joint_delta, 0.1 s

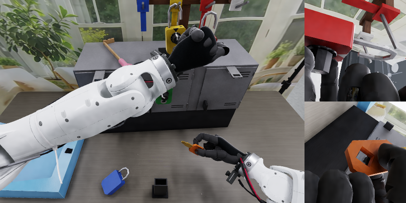R joints -46 -25 -6 -89 20 -38 -27, 408 -157 170, -10 99 -8, -98 -9 18, 4, tips -24 -146 194, -15 -148 186, -16 -120 109, -5 -119 103, 9 -115 89. L joints 31 -67 -23 -97 105 9 5, 515 -157 473, 83 -36 -43, 7 -71 71, 19, tips -29 158 177, -16 173 172, -9 140 101, 4 137 77, 16 137 66. Camera 78 -9 697, 73 0 -69, 0 -100 0

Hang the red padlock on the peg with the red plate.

R499501501503497498497496t499500500i500499500r500500500l500500500 L500500500500500500500481t500500500i500501500l500500500
